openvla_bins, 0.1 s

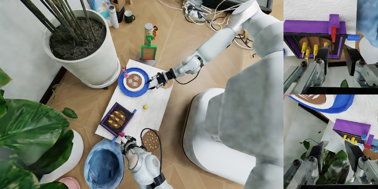R 34 -52 775, -86 40 32, 44 89 10, 36. L -104 252 677, -40 -1 92, -56 80 -23, 24. Camera 1068, 0 -29 -96

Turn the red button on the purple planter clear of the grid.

127 138 129 130 130 118 91 128 128 128 128 128 128 60
